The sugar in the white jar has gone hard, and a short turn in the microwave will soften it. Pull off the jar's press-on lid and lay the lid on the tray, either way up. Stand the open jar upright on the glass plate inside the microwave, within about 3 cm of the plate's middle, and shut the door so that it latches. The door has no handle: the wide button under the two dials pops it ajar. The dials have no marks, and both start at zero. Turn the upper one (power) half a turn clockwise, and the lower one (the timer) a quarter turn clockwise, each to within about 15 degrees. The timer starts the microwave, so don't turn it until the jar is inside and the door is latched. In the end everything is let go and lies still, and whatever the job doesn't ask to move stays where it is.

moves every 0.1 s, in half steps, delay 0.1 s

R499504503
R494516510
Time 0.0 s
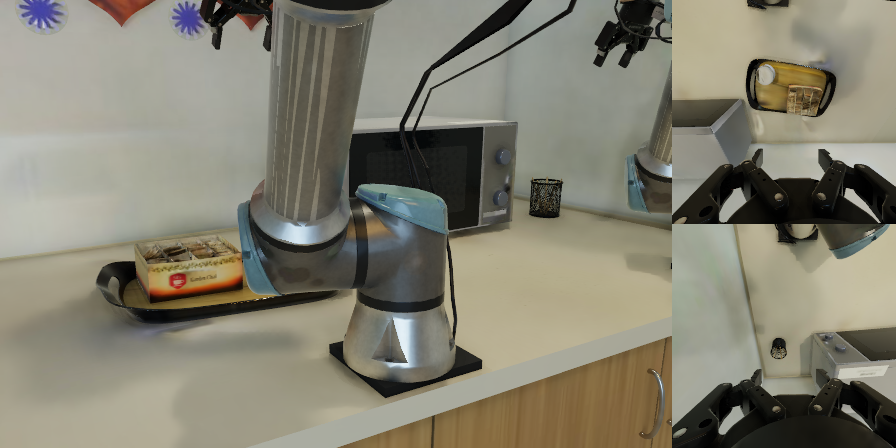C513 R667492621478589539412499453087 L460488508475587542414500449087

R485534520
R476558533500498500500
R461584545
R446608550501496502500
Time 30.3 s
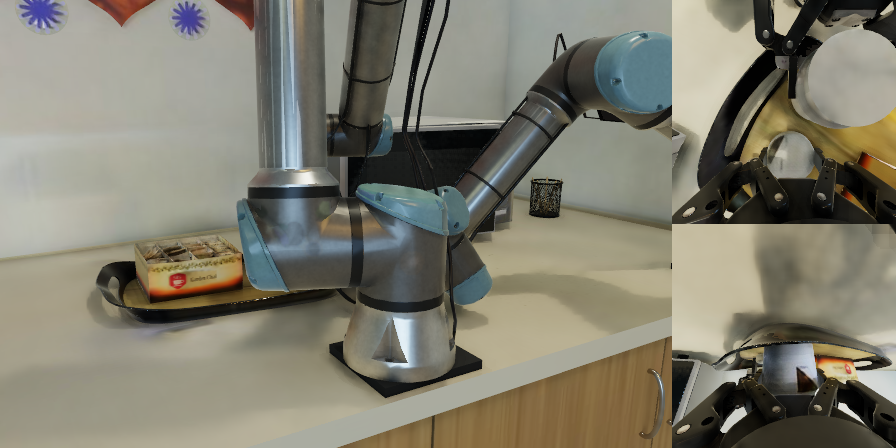C513 R484580509427541554440499420081 L476592528500600500440500420073

R501506502
R501506502
R501506502
R501506502
R501506502 L500500500500500500514
R501506502 L500500500500500500511
R501506502 L500500500500500500511
R501506502 L500500500500500500511
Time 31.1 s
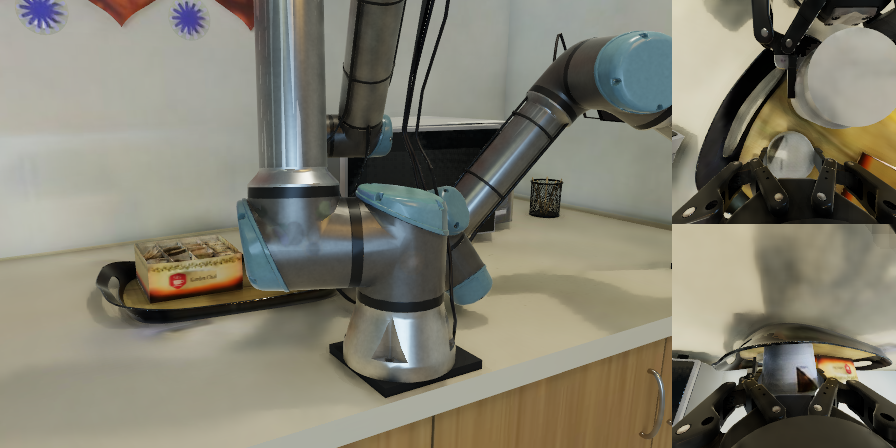C513 R484580509427541554440499420081 L476592528500600500440500420073

R501506502 L500500500500500500511
R501506502
R501506502
R501506502
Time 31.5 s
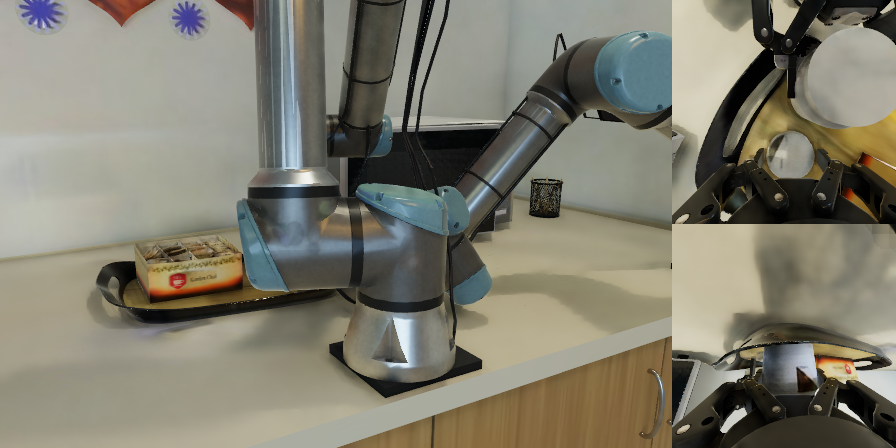C513 R484580509427541554440499420081 L476592528500600500440500420083

R501506502
R501506502
R501506502
R501506502
R501506502
R501506502 L500488500
R503506501 L500476500
R501506502 L500464500
R501506502 L501454502
R501506502 L501450502
R501506502 L501448502
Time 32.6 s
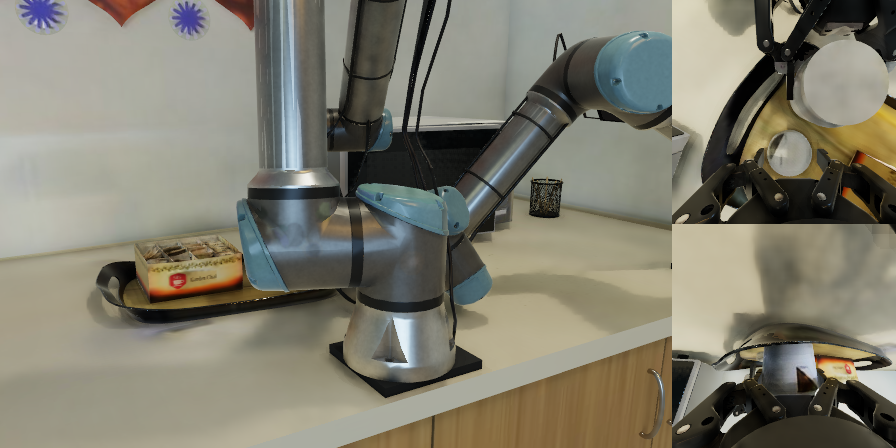C513 R484580509427541554440499420081 L476588528500600500440500420083

R501506502 L501456502
R503500501 L501456502
R503496501 L501456502
R501490502 L501452502
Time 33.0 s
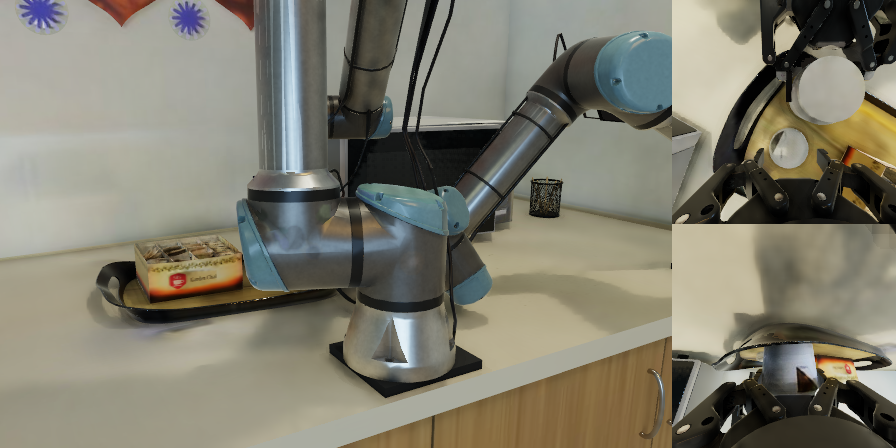C513 R484580509427542554440499420081 L476583528500600500440500420083

R501486502 L501450502
R501482502 L499448503
R501478502 L499448503
R501478502 L499446503
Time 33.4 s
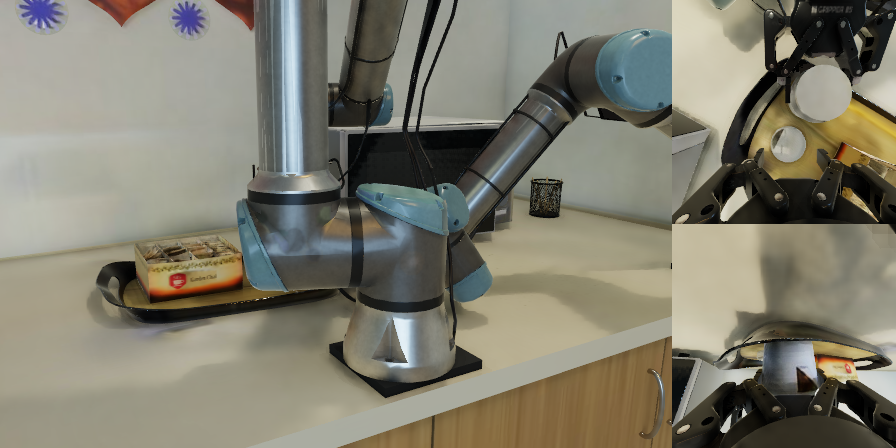C513 R484578509427542554440500420081 L476577528500600500440500420083

R501478502 L501448502
R503452501 L504414503500502500500
R505428502 L508380503503504501500
R510428502 L513382505504504503487
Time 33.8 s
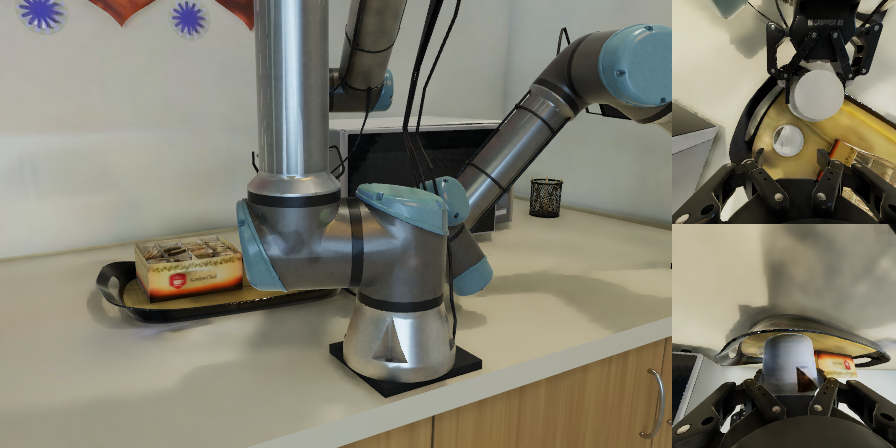C513 R485576509427542554440500420081 L476571528500600500440500420083

R513436505 L515394504504506503487
R519452507 L515416504504504503487
R519462509 L516432506504504503490
R521470508 L516442506504504503492
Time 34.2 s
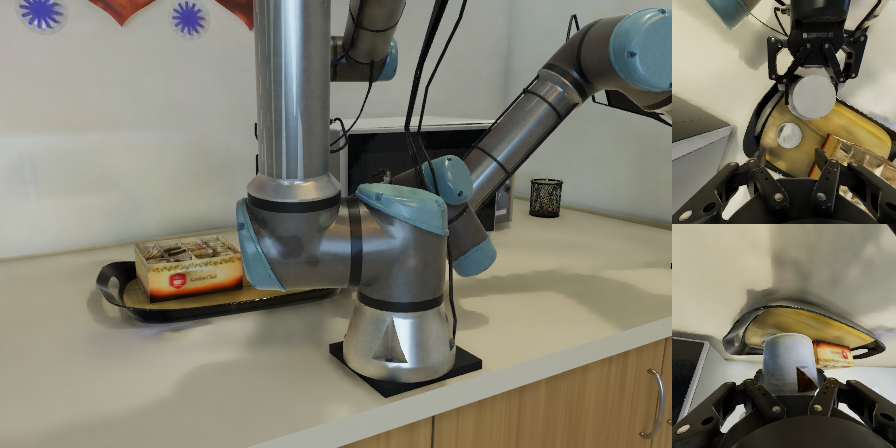C513 R486567509427542554440500420081 L478558529499600501438500421070

R521472508 L516446506504504503500
R521474508500502500490 L516448506503504505500
R521476508 L516452506503504505500
R521476508 L516452506504504505482
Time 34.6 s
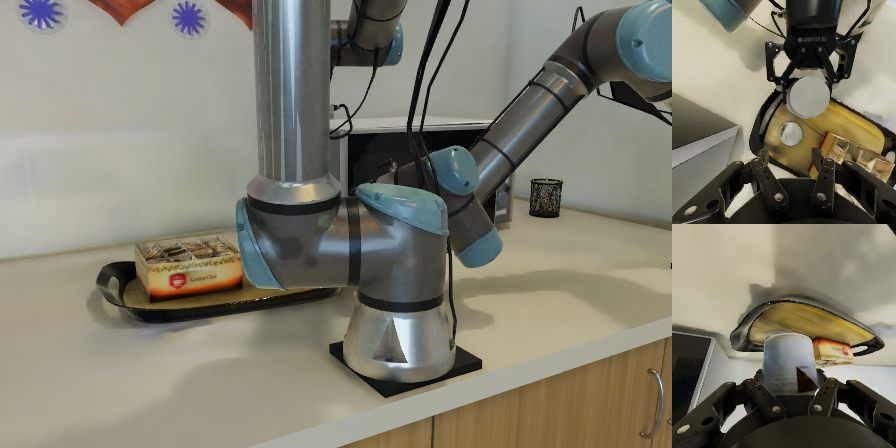C513 R489564510427542554440500420081 L479552529498600502437500423070

R522478509 L518452505504506505482
R525478510 L519452507504506505482
R526478512 L520452506504506505490
R527478511 L521452508504506505490
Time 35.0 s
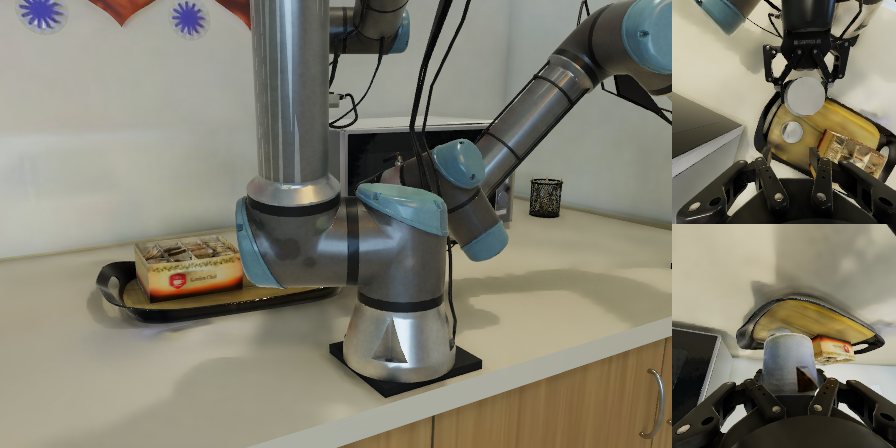C513 R491562511428542555439500420081 L481547530496600503435500424058

R527478511 L521452508504506505500
R527478510 L521452508504506505500
R527478510500502500490 L520452506504506505500
R527478510 L520452506504506505483
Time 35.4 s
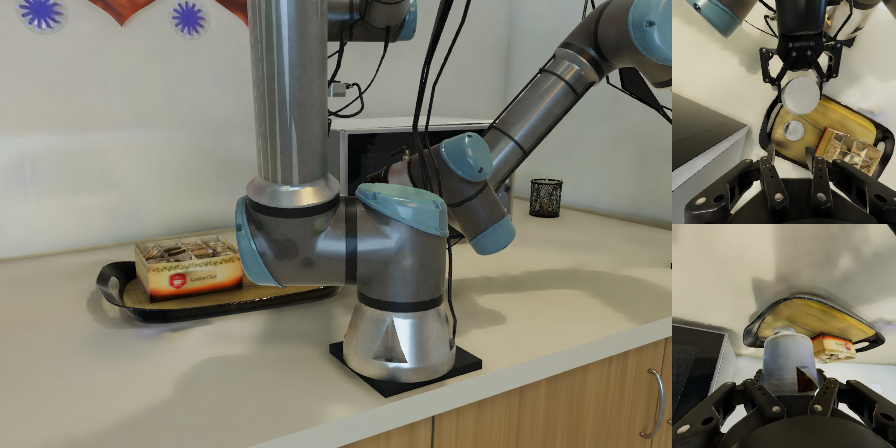C513 R494560512428542555439500421081 L484541531494600505433500426053

R527478510 L520452506504506505482
R527478511 L521452508504506505482
R527480511 L521452508504506505490
R527478511 L521452508504506505489
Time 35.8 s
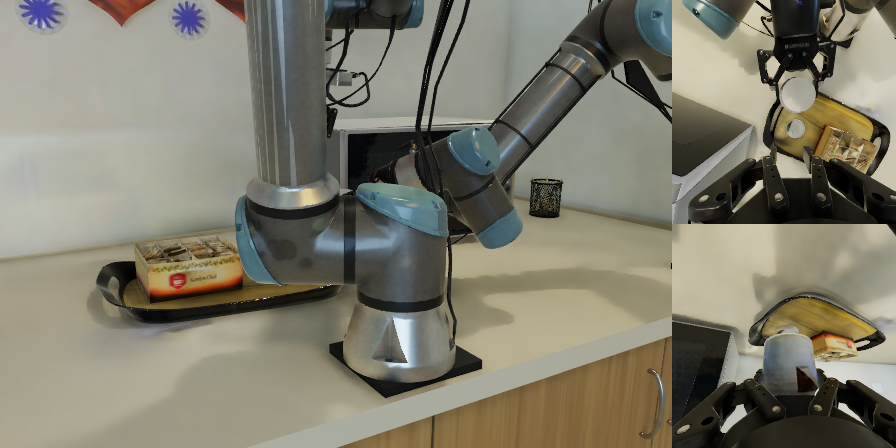C513 R497558513428542555439500421081 L486536531492599507431500427035

R527478510 L523452507506506504500
R527478510 L523452507506506504500
R527480510 L522452505506506504500
R527480510501502502490 L520452506504506505482
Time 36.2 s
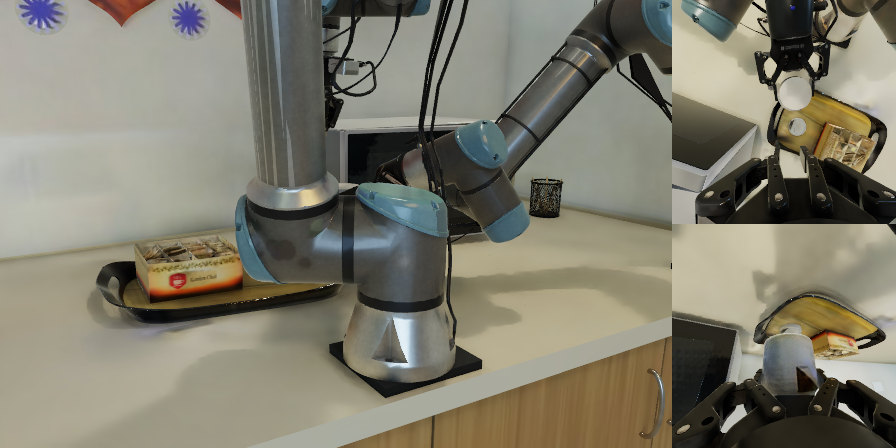C513 R500556514428542556439500421081 L489531532491599509430500429035

R527480510 L520452506504506505482
R527478510 L520452506504504505482
R527478511 L521452508504504505490
R527478511 L521452508506506504490
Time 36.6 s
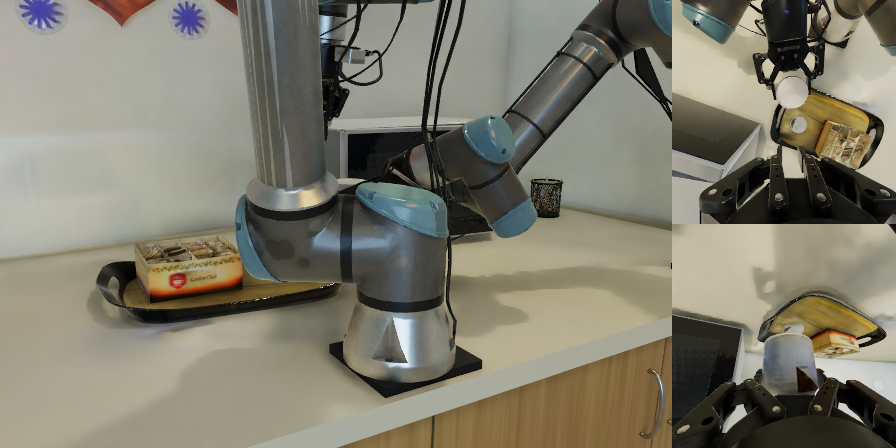C513 R503553515428542556438500421081 L491526533489599511428500431022

R527478511 L521452508506506504500
R527478511 L520452506506506504500
R525480510 L520452506504506505500
R519484509 L517464503504504503500
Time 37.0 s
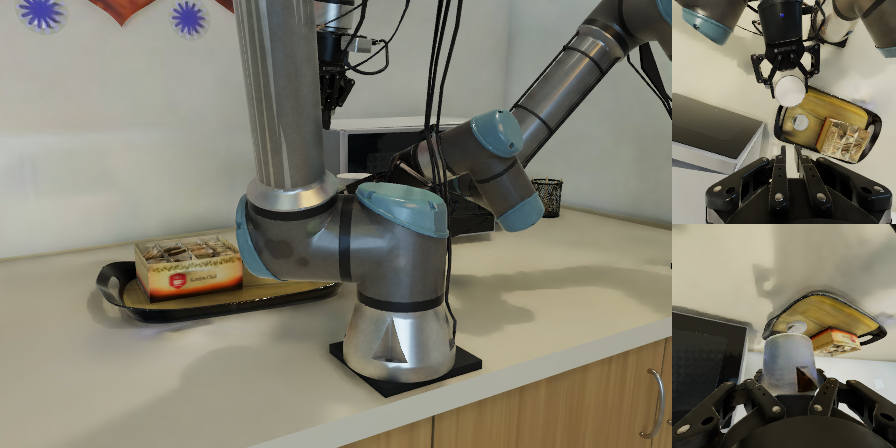C513 R506551517428542556438500421081 L493520533488598513426500432017

R519484507 L515466504504504503482
R519486507 L515468504504504503482
R519486507 L515468504504504503482
R517486508500502500490 L515468504
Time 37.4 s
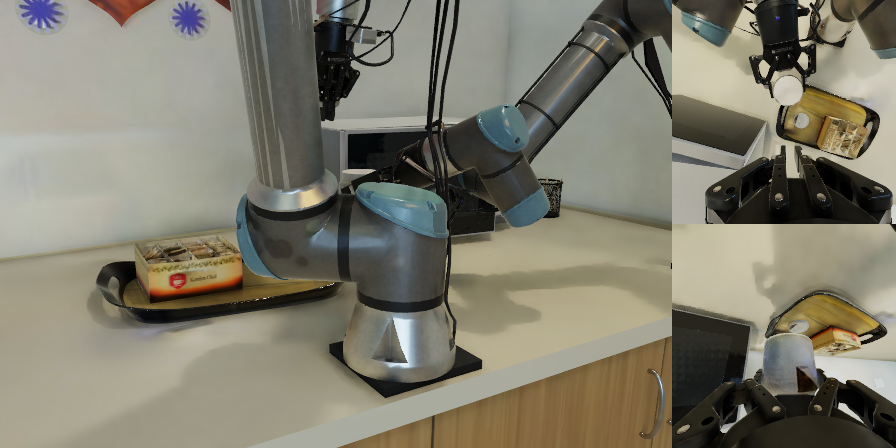C513 R509549517429542556438500421081 L496516534487598515425500434010

R516486506 L513468505504504503489
R516488506 L512470503
R514488507 L511472504
R513490505 L510476502
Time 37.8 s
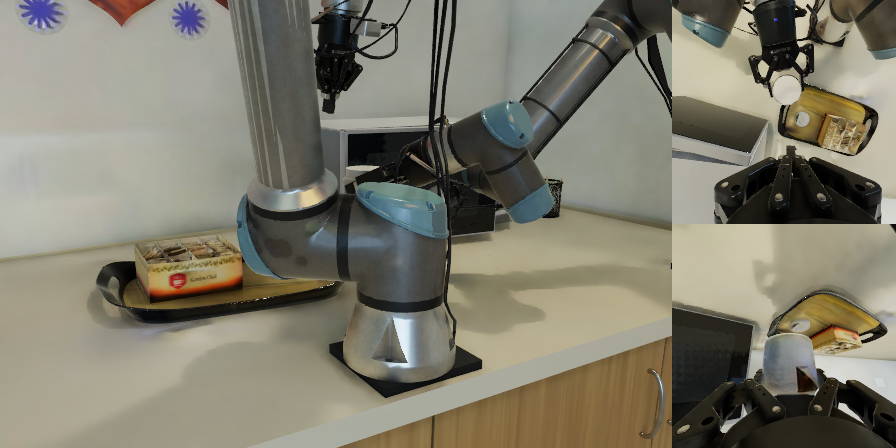C513 R511548518429542557438500422081 L497513534486598516424500435000

R511490506 L510478502503502501500
R511492506 L508480503
R511492506 L508482503
R511492504 L507482501
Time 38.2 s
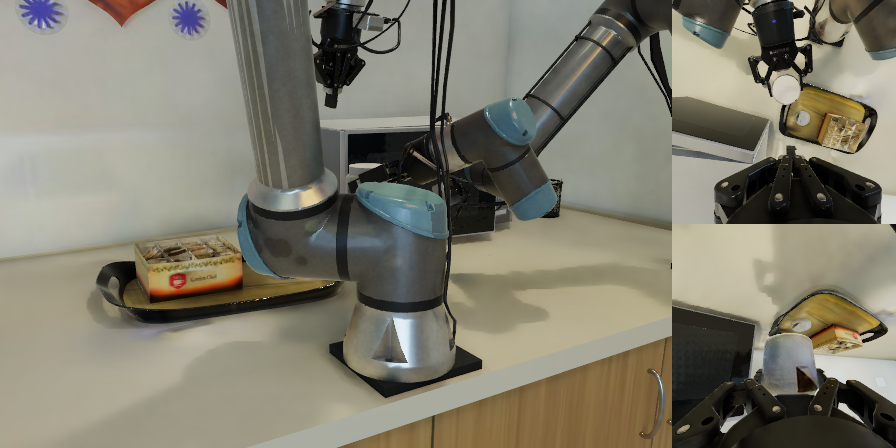C513 R512547519429542557438500422081 L498510535486598516424500436000

R509492505 L507484501503502501500
R508494503 L505486502
R508494503 L505486502
R505494502 L505488502
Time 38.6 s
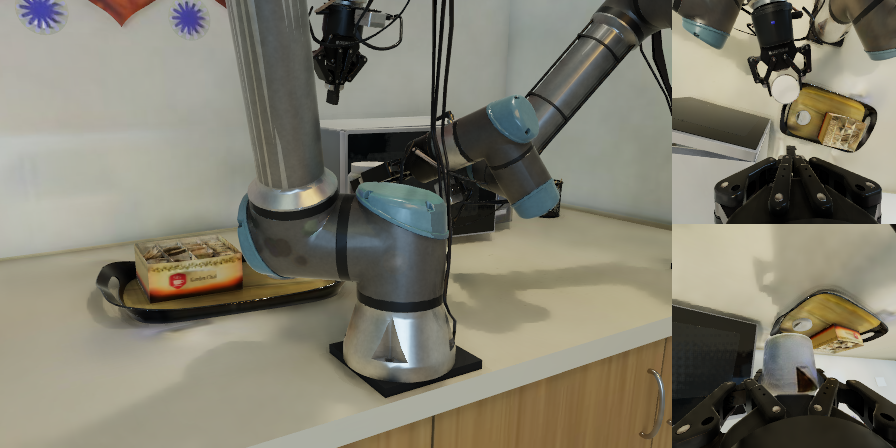C513 R513546519429542557437500422081 L499509535486597517423500436000

R505494502 L504488500
R505494502 L504488500
R505496502 L504488500503502501500
R505496502 L504488500
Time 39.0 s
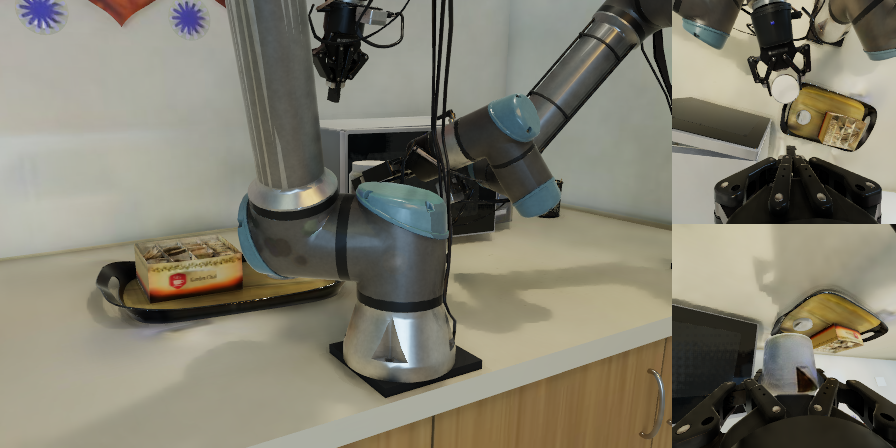C513 R513546519429542557437500422081 L499508535486597517423500436000

R505496502 L504490500
R505494502 L503490501
R506494504 L503490501
R506494504 L504488503
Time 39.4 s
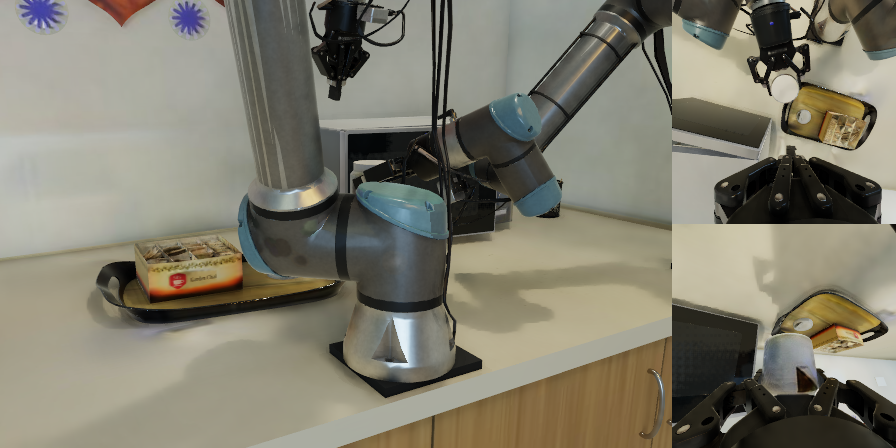C513 R514545519429542557437500422081 L500507535485597518422500437000

R505496502 L504490503
R505496502 L503492501
R503496501 L503494501
L503496501
